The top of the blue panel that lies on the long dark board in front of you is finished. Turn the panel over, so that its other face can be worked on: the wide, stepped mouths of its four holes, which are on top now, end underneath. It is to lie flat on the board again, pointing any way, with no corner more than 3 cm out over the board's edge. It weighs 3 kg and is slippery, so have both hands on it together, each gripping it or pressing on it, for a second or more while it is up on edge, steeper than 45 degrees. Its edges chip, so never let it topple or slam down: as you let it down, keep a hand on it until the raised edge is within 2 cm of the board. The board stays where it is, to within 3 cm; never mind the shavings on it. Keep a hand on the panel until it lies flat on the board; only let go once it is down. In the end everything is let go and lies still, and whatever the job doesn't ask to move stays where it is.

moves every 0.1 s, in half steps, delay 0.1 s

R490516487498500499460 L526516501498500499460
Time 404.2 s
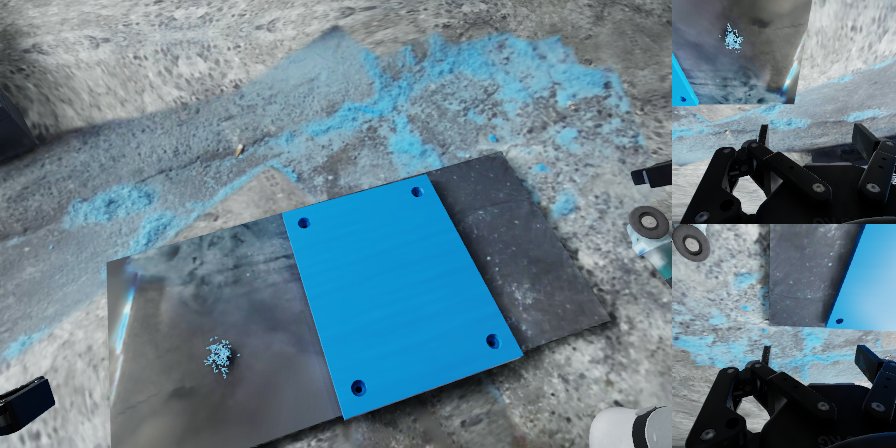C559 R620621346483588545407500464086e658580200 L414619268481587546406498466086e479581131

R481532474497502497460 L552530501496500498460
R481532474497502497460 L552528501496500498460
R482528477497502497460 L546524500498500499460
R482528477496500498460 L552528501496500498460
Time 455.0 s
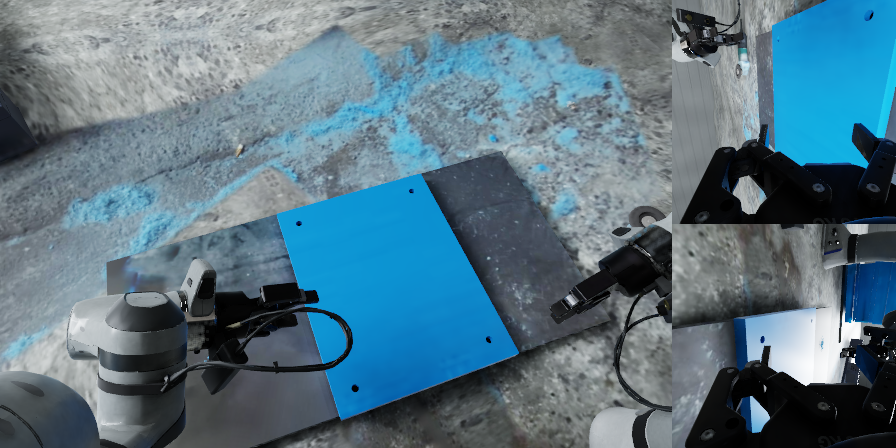C559 R595676307421547460455412485088e698578246 L493673312585547524455588485087e450555215

hold
hold
hold
hold
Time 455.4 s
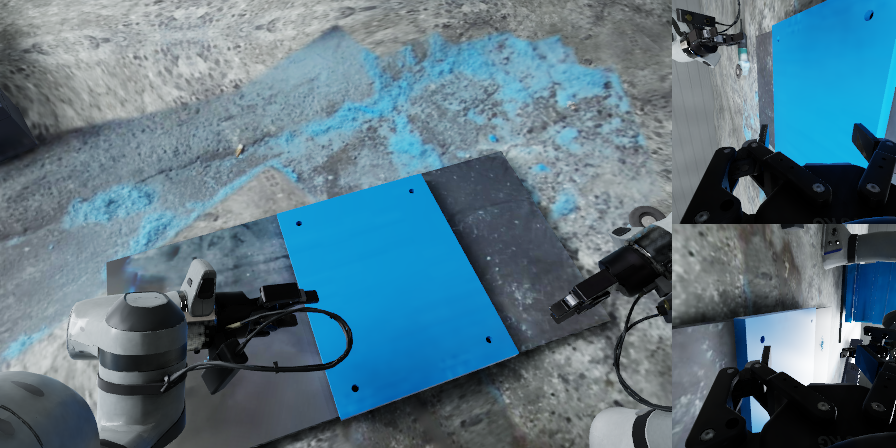C559 R595676307421547460455412485088e698578246 L493673312585547524455588485087e450555215

done
